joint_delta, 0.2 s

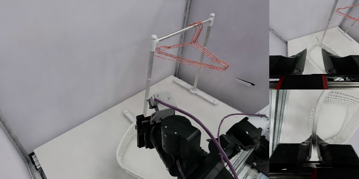R joints 74 96 68 -26 6 -51, 157 81 121, 28 54 -80, 75 40 53, 13. L joints -1 51 74 -34 21 4, 276 248 406, 92 -37 -16, -37 -93 0, 56. Camera 15 521 829, 60 -52 -61, -65 -76 0

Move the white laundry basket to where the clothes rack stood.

R453553568458472401487 L500500500500500500501
